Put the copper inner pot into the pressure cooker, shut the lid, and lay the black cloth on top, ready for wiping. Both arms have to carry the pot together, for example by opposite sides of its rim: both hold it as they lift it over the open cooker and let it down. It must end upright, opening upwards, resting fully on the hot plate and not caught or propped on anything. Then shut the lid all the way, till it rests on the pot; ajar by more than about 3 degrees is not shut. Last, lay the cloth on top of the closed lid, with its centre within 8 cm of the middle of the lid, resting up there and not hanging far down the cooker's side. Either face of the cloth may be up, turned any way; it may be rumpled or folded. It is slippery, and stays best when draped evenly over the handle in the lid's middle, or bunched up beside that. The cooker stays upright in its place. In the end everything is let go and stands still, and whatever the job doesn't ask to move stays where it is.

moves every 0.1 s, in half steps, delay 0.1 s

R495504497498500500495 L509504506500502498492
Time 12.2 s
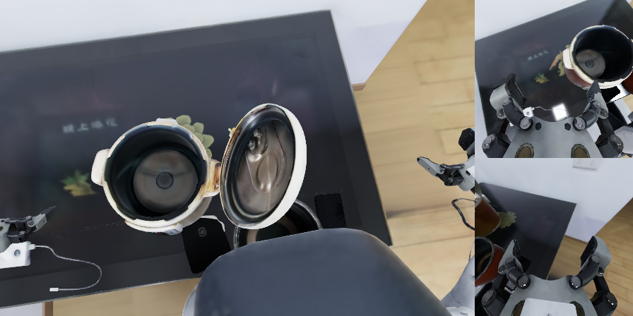C574 R609673307451527583586501551121e601695198 L389668275518558579597501477121e408676168

R487508495494500499500 L520508513501502496492
R483510494493500496500e522482466 L525510516503502495495e493480478
R481510494493498496500e527478461 L527508516503504495500e486472468
R482516490491498494500 L524516511499504496500
R485512493495498497500 L522512513
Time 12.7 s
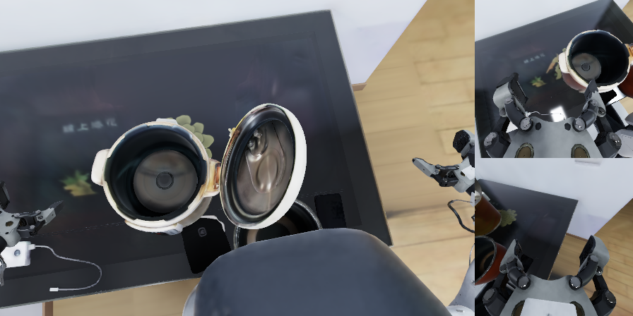C574 R606675306451531582586502551117e604692194 L394669278522556580597498475113e407673165

R484510497495498497486e514486481 L521506515499502496484e488482491
R482512496492500498487e519484480 L525504518499502494484e483478492
R479512495493498496491 L525508518497502495489
R479512495493498496500 L524508520499502496500
R480510498493498496500 L524504522499502496500
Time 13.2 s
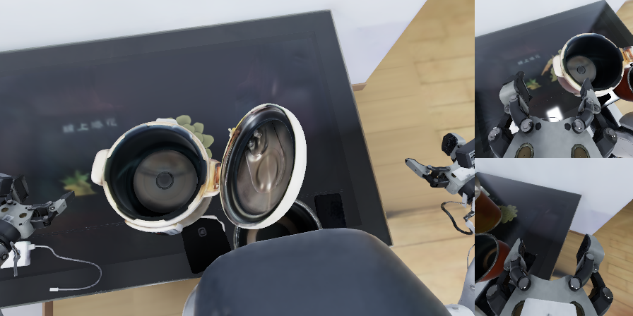C574 R602677305452537580586503551104e606690190 L399671282525556579596493474098e404671164

R480510498493498496500 L524502520499500496500
R480510498493498494500e515488489 L524502520499500496500
R480512496493498494500e515486487 L526502520501502496500
R486508497 L517502514
R486508499497500497487 L515500516498500498488e486488507
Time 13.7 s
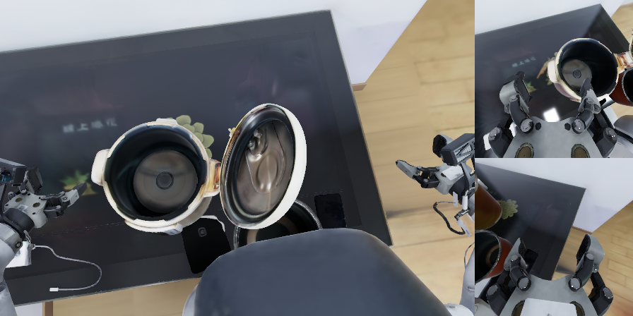C574 R598679305452543577586503551104e609688189 L405672287528555579596489474098e403670167

R482510498495500497487 L516500520497500495488e481486512
R478510497493498496492 L522502521497500495492
R478510499493498496500e517488496 L522502523497500495500
R478510499493498496500e519486496 L522500523497500497500
R478512497493498494500 L522500523497500497500
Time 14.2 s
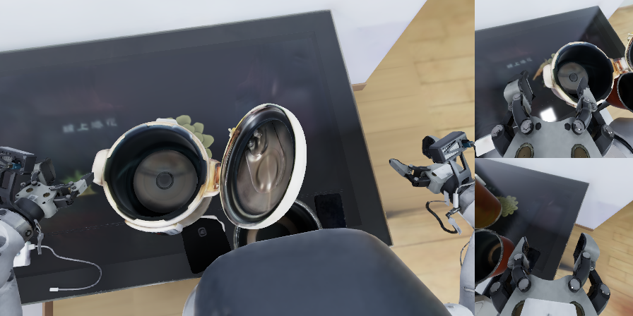C574 R594681305453548575586504551092e610687189 L409673291529556577596485475086e399668170

R480512498493498494500 L522502523497500497500
R478510499493498496500 L522502523497500495500
R484506499 L513500515
R484506500497498497487e517486498 L513500515498498498490
R482508500495500497487e521484498 L516500520497498497490
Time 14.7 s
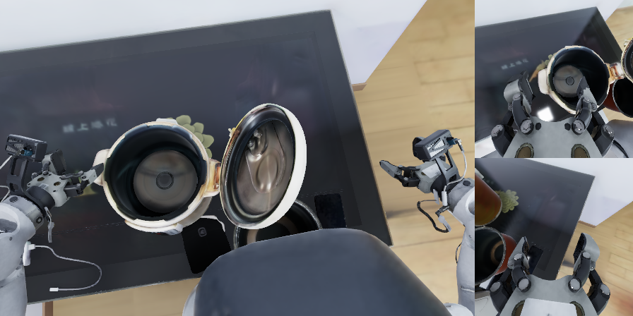C574 R590684304454553572586504552090e613686189 L414673296530558576595482476084e396666175

R478512497493498494492 L522500523494500499493
R476512497493498494500 L519500525494498499500
R478512499493498494500 L519500525497498497500
R478508499495498495500 L522500523497498497500
R478508499495498495500e525482508 L522500523495498497500
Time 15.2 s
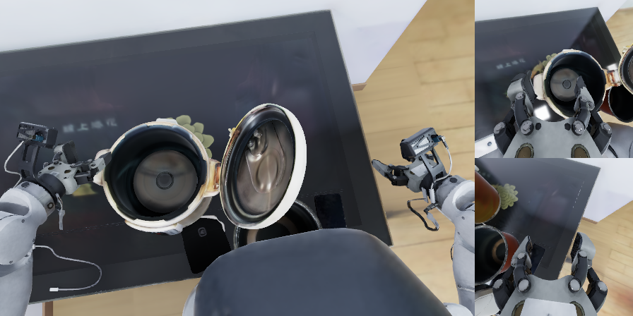C574 R585686304456559568586504552080e616683190 L418674302530560574595479479076e393664181

R476508499493498496500e529478508 L522500523
R484508499495498497500 L513500515
R484508499497498497487 L511500515496498499490
R482510498495498495487 L514502521494496499490
R476508497493498494491 L520502523494498499494
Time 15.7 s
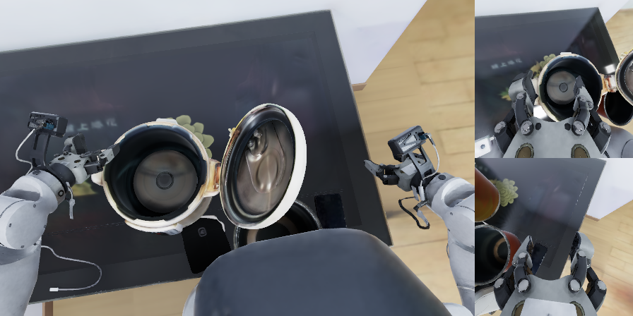C574 R581688304458563565586504552072e621680192 L423674306530562572595476482070e392663187

R476508499495498495500e525480516 L520502523494498499500
R476508499495498495500e528476514 L520500523494498499500
R479512495493498494500 L522500523494498499500
R479510495493498494500 L522502523494498499500
R478508497493498494500 L522502523494498499500
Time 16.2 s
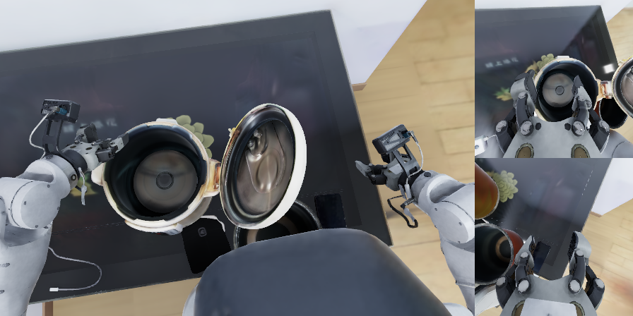C574 R576691303460568561586503552067e625677196 L428675312529566569595474485067e391662196

R484504499 L513500515
R484506499497496497487e522478513 L515500516496498499491
R482508496495498497487e525474516 L516504520494496499491
R481512492493498494492 L523502524494498499494
R479512491493498494500 L522502521494498499500
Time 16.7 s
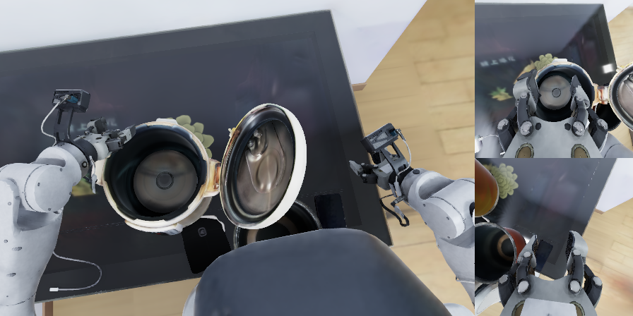C574 R572693303462572558585503552056e629673200 L432676316528569567596473489059e393663204

R479510495495498497500 L522502521494496499500
R479508495495498497500 L522504521494496499500
R480508496495498495500e525468528 L524504522494498499500e502484535
R479508495495496495500e526462532 L522504523492498498500e501480535
R487508495495496495500 L511500515
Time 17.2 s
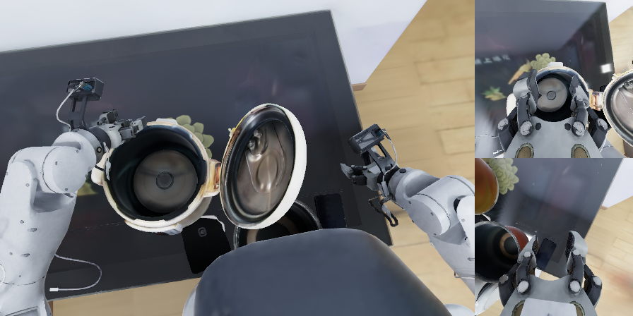C574 R567695301464576554585503553055e633669206 L437677321527572564595471493058e395663213

R487506493495498497500 L513502513496498501500
R486508491495498497500 L519506516494496501500
R482510490493498496500 L524506520492496500500
R482510490493498496500e514472528 L524506520492498500500e506480536
R484508490495498497500e516468528 L524506522492498500500e505476534
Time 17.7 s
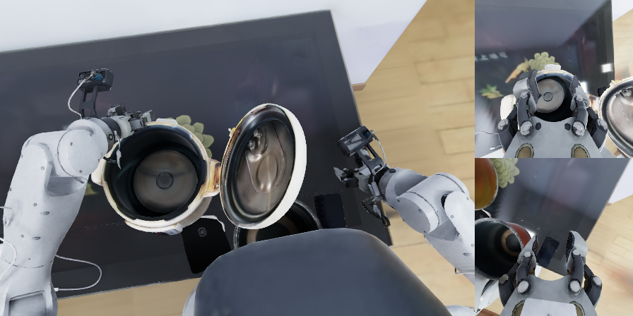C574 R563697299465580549584504553055e636664212 L442678325525576560596471498058e397661220

R486508491495498495500 L520506521493496503500
R482508488493498494500 L522504519494496501500
R482508490493496496500 L524506520492498500500
R487504493 L515504514
R491504494497500497500 L516504512494498501500e502476521
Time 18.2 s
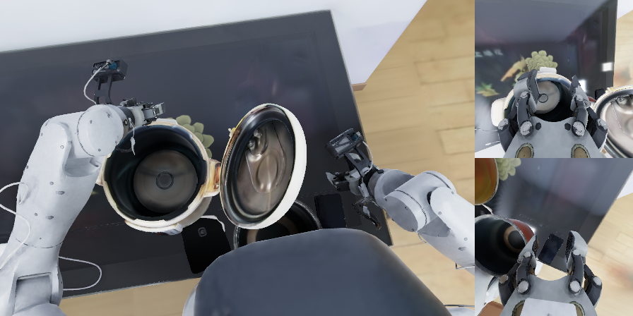C574 R560699297467584544584504555055e638659218 L447680330523580556596471502058e400657228

R490508488495500497500e506480520 L517508514492496500500e503472525
R488508487493498496500e505480522 L518508518493496503500
R488508487493498496500 L523508517493496503500
R488506489495498497500 L525510516491496502500
R488506489494498499500 L525510516491496502500
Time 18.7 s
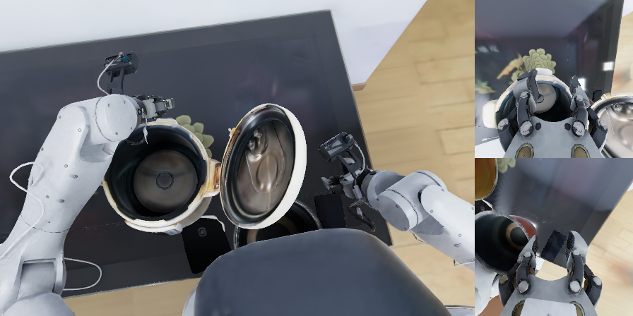C574 R557701294469587539584505555055e638657223 L452682333520584551596473507058e403654235

R487508487492498498500e498496518 L525510516491496502500e515474532
R487508487492498498500e497494522 L525510516491496502500e515470532
R493504492 L512504513495498503500
R493504492497500497500 L514506509495498503500
R493506486494500499500 L518510510491496502500
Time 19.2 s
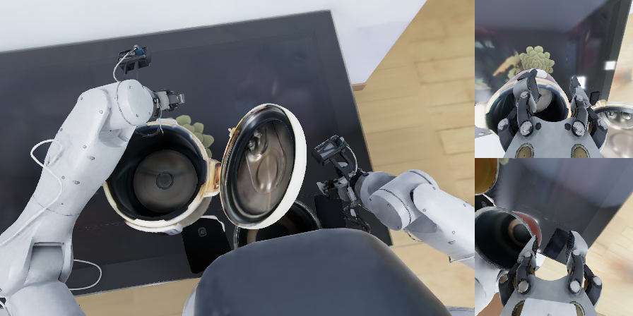C574 R555703291471589534583507555055e637657226 L457684336517587546596475512058e407649242

R487506483494498499500e499492514 L526514510489496502500
R490508481492498498500e500488516 L524514511491496502500
R491506484492498498500 L524514511491496504500e521474527
R493506486492498498500 L524514511491496504500e521470527
R491508486492498498500 L522510513493498505500
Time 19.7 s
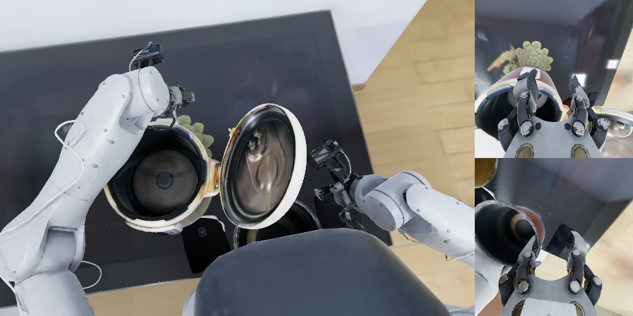C574 R553705287472592528583509556055e637656229 L463688339514591539596478517058e413646248

R490506488494498499500e499492516 L520510511493498503500
R491506486494498499500e500484516 L521514507491496502500
R499506487493498496500 L521516505491496504500
R497506485492498498500 L523518505491496504500e528478522
R493506486492500498500 L523518505491496504500e528476521
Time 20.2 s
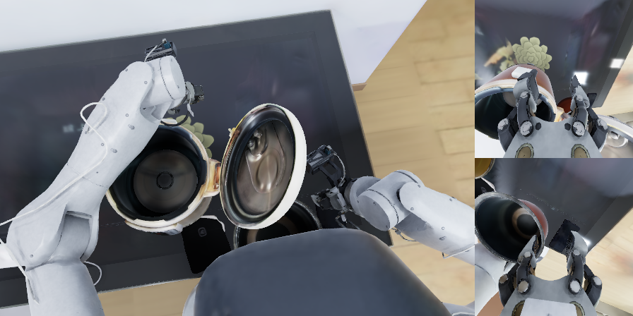C574 R551707283473594521582511557055e636656232 L468692340510594532596482522058e420643253

R493506484492500498500e499490514 L519516506492496507500
R491504486494498499500e500484516 L523516505493498505500
R499504487495498497500 L523518505491498504500
R497506487492498498500 L521518505491496504500
R495506487492498500500 L520518502493496505500
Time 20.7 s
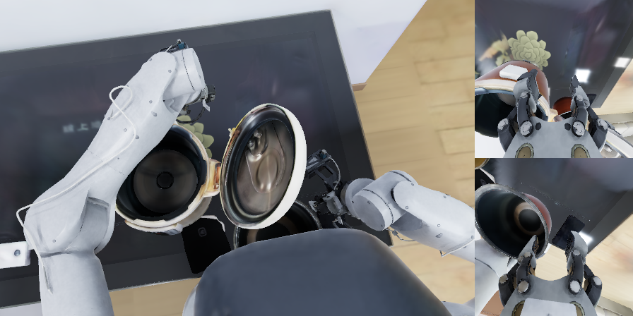C574 R550708279474596515581513557055e635655235 L474696341506597525596487525058e428640258

R495504487492498500500e499490512 L520520500493498503500e528484512
R495504487492498498500e499486514 L519520498493498503500e528484512
R499504494495500497500 L514518501495496505500
R498504491494498499500 L518520500495496505500
R496504489494498499500 L519520498493498503500
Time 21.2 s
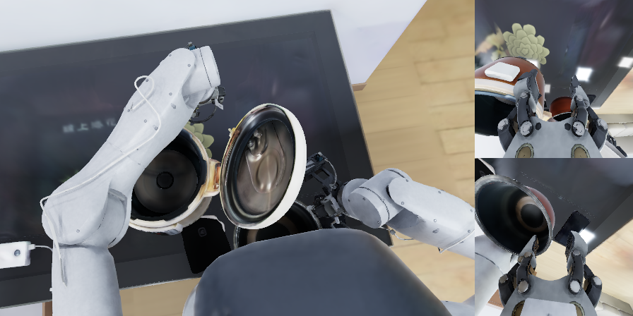C574 R549709276475597509581516557055e634654237 L479701341503598520595491529058e436638261

R496504489494498499500 L515516497493498503500
R495504493e501484513 L513514499
R497502493496500499500e503478513 L513512499495500503500
R503502497497500497500 L511514498e523486505
L506506499e511484505
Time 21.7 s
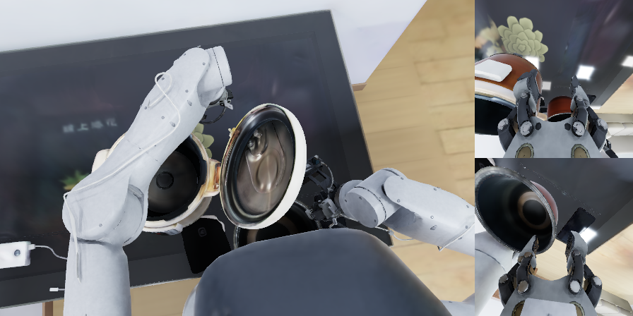C574 R548710274476597504580518557055e634653239 L483705340501599515595494530058e443638262

R498502498 L500504502
R499500496496498499500 L502508500500498502500
R499500496e500484510 L507510497
R497502497e502480511 L507512497
R502500502498500500500 L504510499
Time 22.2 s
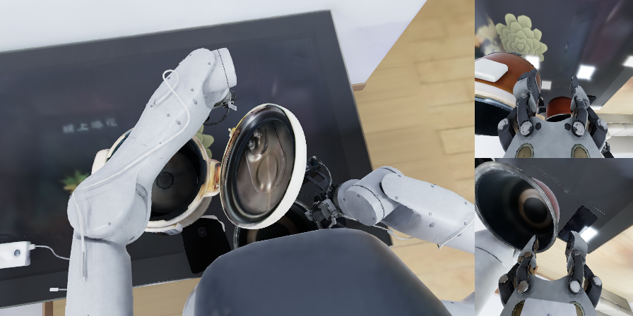C574 R548711273476597502580518557055e634652241 L484707340500599515595496530058e445637263

R500500500 L504510499
R500502498 L504510499498498500500
R499502496 L507510497
R499502496496500499500 L507510497
R499502496e500486510 L507510497e502494500
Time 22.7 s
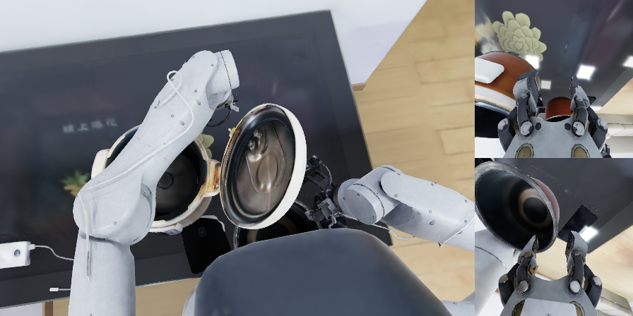C574 R548711273476597500580519557055e634650241 L485709340500599514595496531058e447638263

R497502497e500484510 L507510497e502492500
R502500500498500498500 L500506500
L502506500
R498500498 L504506501
L502504498
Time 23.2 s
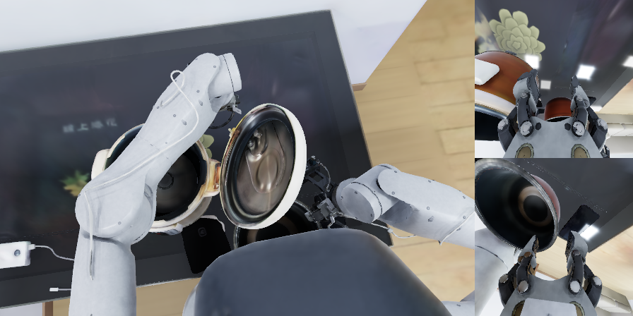C574 R548711272477597498580520557055e634649243 L486711340500599514595496531058e447637263

hold
hold
hold
hold
R499518496
R499534494
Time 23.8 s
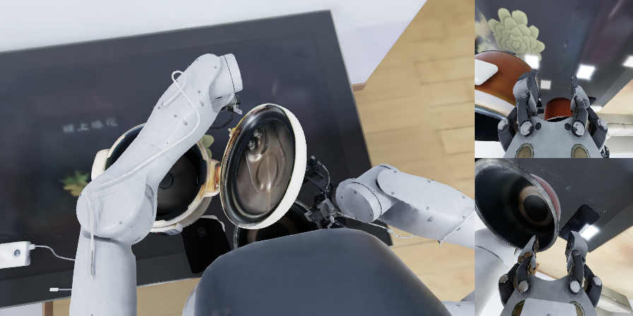C574 R547711272477597498580520557055e634649243 L487711339500599514595496531058e448637263

R501530494
R503526497498502500489
R500526500500502500489
R500526498500502500493
R500522498
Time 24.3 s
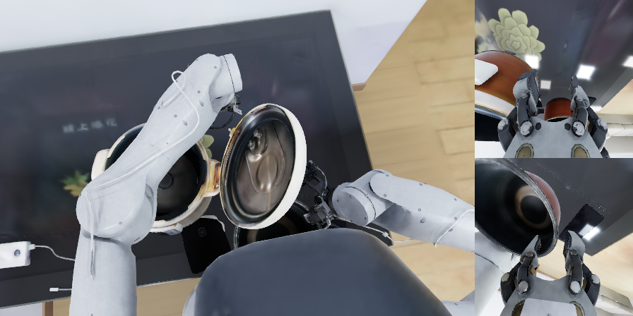C574 R547718271477597498581520556045e633650242 L487711339500599514595496531058e448637263

R502514498
R502512498500500500491e501492504
R502512500500500500491e501492504
R503512503500500498494
R501512504
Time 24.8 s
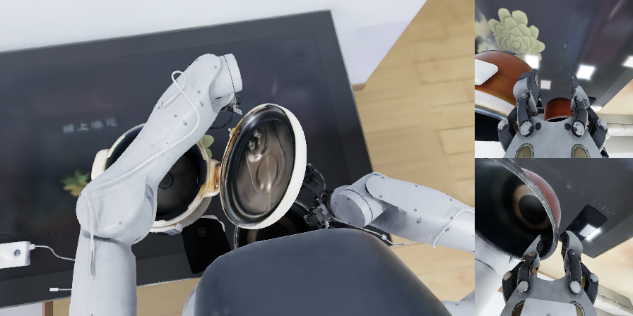C574 R547721270477597498581520556037e633650243 L486711339500599514595496531058e448637263

R499512504
R502510502500500500463
R502506500500500500463
R502502500500500500476
R500500500500500500487
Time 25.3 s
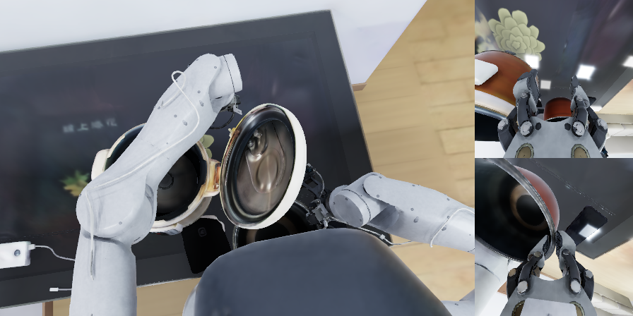C574 R547723271477597498581520556014e633651243 L486711339500599514595496531058e448637263

R500502500500500500487
R500502502502500500487
R500500500
R502502500
hold
hold
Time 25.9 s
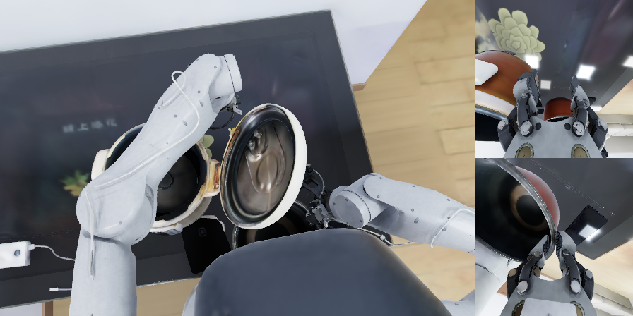C574 R547723271477597498580520556014e633651243 L486711339500599514595496531058e448637263

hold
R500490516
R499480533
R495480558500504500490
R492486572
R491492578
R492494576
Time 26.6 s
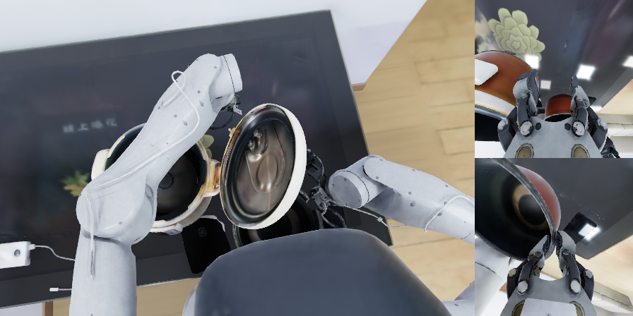C574 R547721281478597497581520555014e630652247 L486711339500599514595496531058e448637263

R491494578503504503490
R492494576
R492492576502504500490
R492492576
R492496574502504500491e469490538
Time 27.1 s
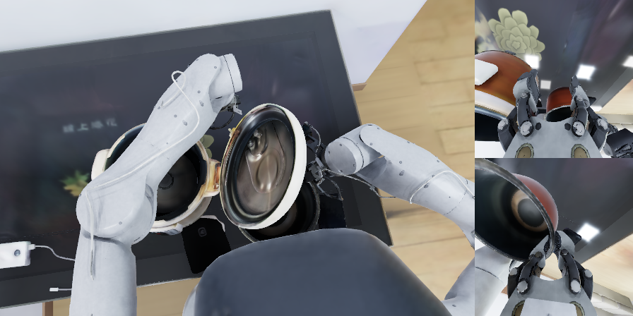C574 R546721298477597498582520553005e624653254 L486711339500599514595496531058e448637263

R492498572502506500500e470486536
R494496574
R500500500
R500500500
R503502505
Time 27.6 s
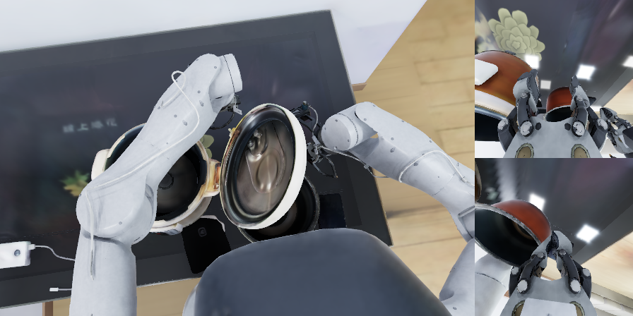C574 R545721310477597500584520551000e619652260 L486711339500599514595496531058e448637263

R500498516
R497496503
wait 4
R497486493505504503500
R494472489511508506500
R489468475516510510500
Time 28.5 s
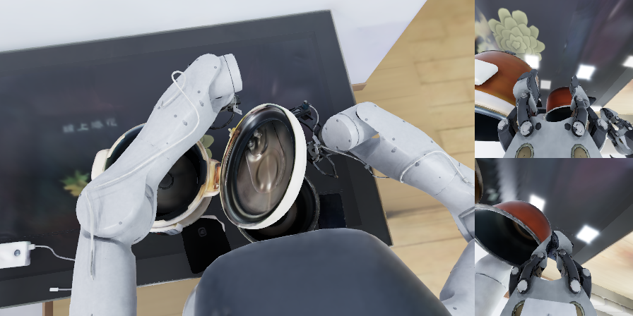C574 R545719310476597503584520550000e620652259 L486711339500599514595496531058e448637263

R485470468518512512500
R479480456518512512500
R473486453518512512500
R464504449516510510500
R457516452516508510500
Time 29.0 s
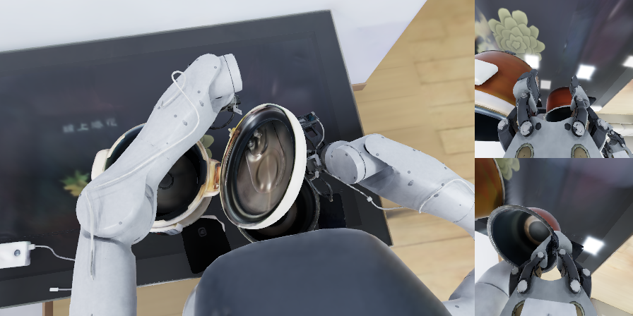C574 R539713303468592523588520543000e627652251 L486711339500599514595496531058e448637263

R452534457518508510500
R453550461518510510500
R454558465514508509500
R455560472514508509500
R459558481516510510500
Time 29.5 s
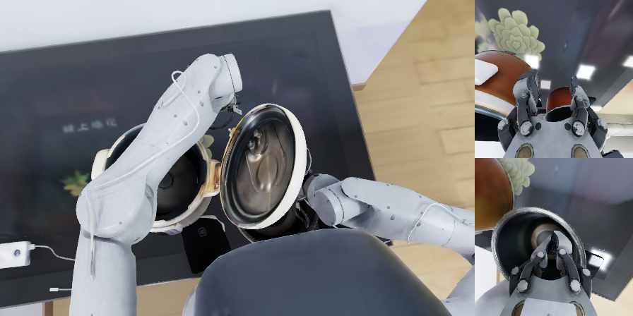C574 R528721298463582543590520539000e626661247 L486711339500599514595496531058e448637263

R467554483513510507500
R479540485507506506500
R481530492507506506500e483542474
R486528497507506504500e484542472
R485528495505506505500
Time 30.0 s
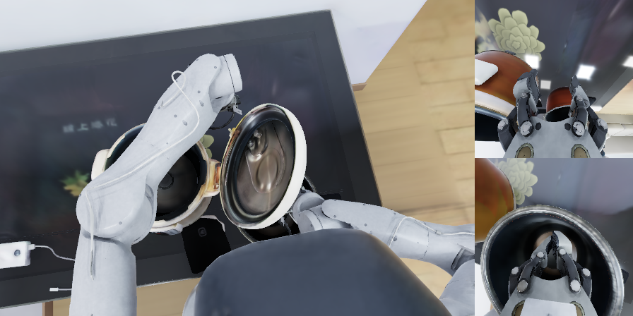C574 R522730297462574555591521535000e621671243 L486711339500599514595496531058e448637263

R489522495505506505500
R493514496
R495512497503502503500
R493510503505504503500
R494514499505504503500
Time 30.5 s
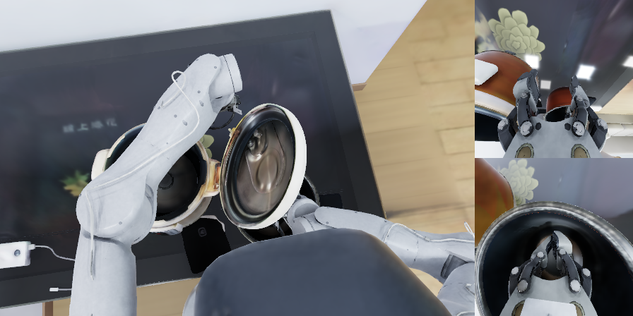C574 R519734297461570560592523533000e618677239 L486711339500599514595496531058e448637263

R494512501505504503500e489524475
R494512499503504503500e490524473
R497510495
R499506496
hold
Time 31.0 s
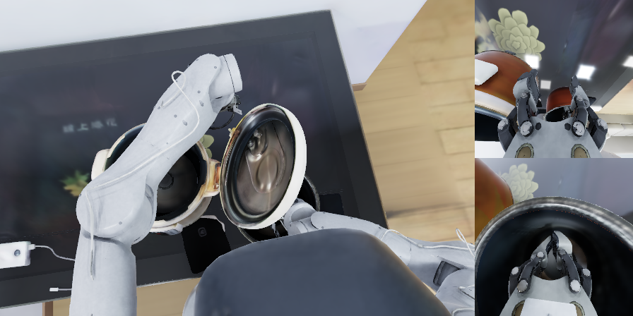C574 R518736297461567563592524531000e616681235 L486711339500599514595496531058e448637263

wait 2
R498500510
R496500520
R496498528
R496498530
R496498536e485510503
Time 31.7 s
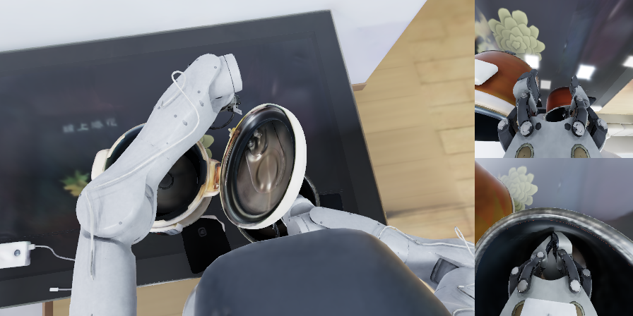C574 R517736301461567563592524531000e615681237 L486711339500599514595496531058e448637263

R494498544e483512502
R495498560
R493500570
R493496580
R491494578
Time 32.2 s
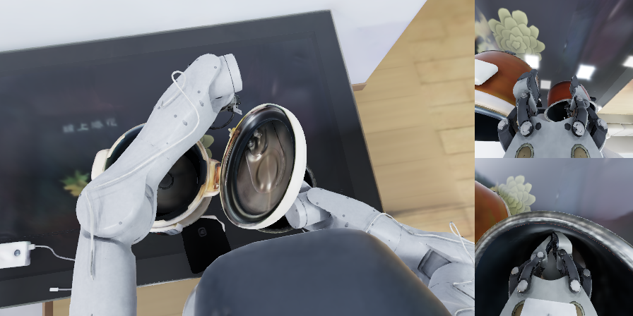C574 R516737314461567563592524531000e610683240 L486711339500599514595496531058e448637263

R491494578e464510523
R491494580e460510522
R491496578
R491496578
R491494580
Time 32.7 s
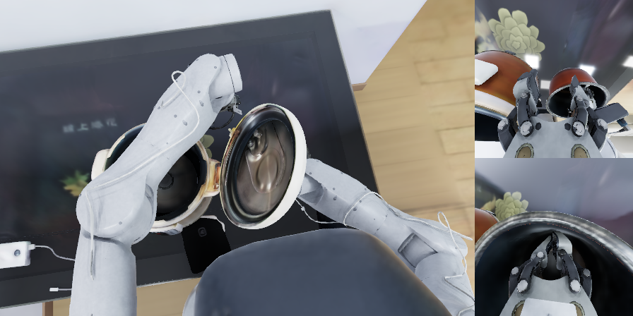C574 R513737332461567563592524531000e601684247 L486711339500599514595496531058e448637263

R491494580
R489494577
R489496577
R489494577
R491494570
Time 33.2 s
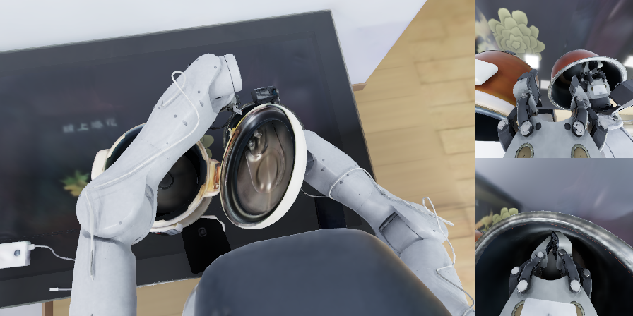C574 R511737351461567563592523531000e591681256 L486711339500599514595496531058e448637263

R493494550e463494519
R493496539e466496513
R494498536
R497496534
R498494528
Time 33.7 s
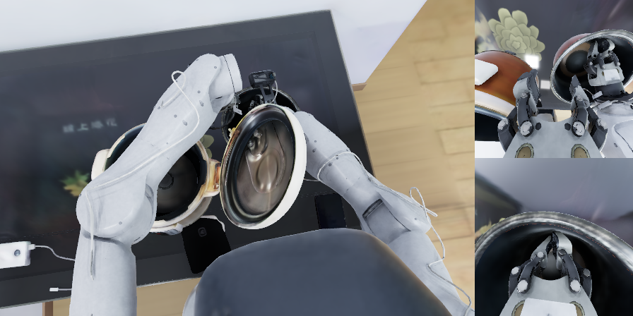C574 R510737362461567563592524531000e582679261 L486711339500599514595496531058e448637263

R497494522
R496494518
R496496518
R499496516
R499496516
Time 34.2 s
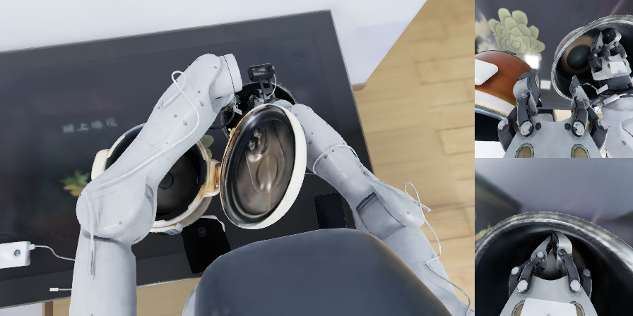C574 R509737366462567563592523531000e578677264 L486711339500599514595496531058e448637263

R499496516
R497496514
R498496508
R499496504
R500496502
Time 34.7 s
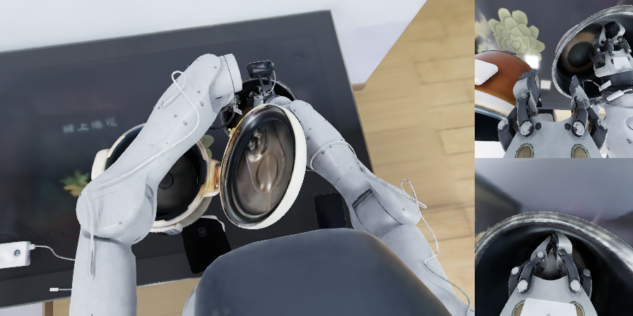C574 R509737369462567563592523531000e576676265 L486711339500599514595496531058e448637263

R500496502
R500496502
R500496502
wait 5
R508488490493498496500
R517476479485498493500
R526462477481496492500
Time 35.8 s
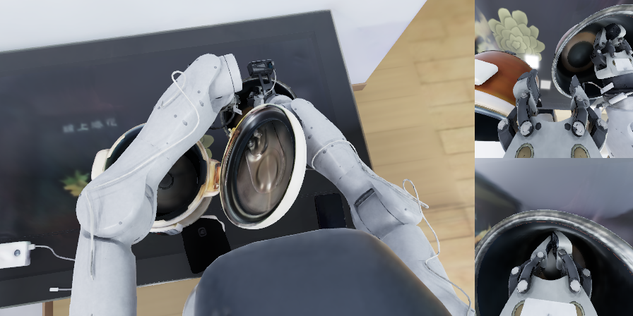C574 R510735367462570560592523530000e577675266 L486711339500599514595496531058e448637263

R530460474477496491500
R538456478475496491500
R538456478475496491500
R541456480478498489500
R543456481478496489500
